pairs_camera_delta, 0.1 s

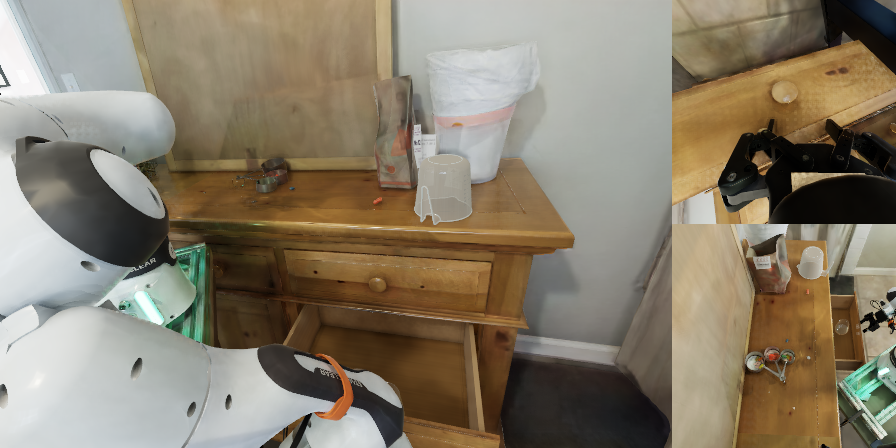R 43 420 678, 2 18 98, -93 -37 8, 87. Camera 352, -10 -88 -46

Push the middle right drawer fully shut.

position x=+16 y=-14 z=+44 rotation rx=-1.4 ry=+0.6 rz=+0.4 grip=+1
